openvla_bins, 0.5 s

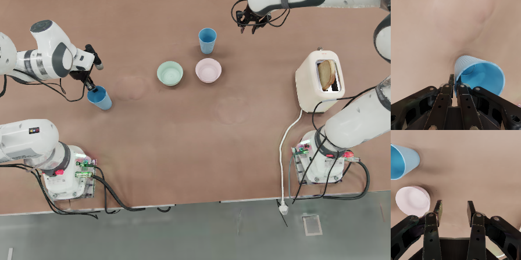R 219 -412 1044, -7 34 94, 100 -1 8, 39. L -439 -177 1093, 10 41 91, 56 73 -39, 3. Camera 1079, -1 -29 -96

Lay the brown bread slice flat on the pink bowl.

174 146 100 122 132 127 119 128 118 95 128 128 128 1
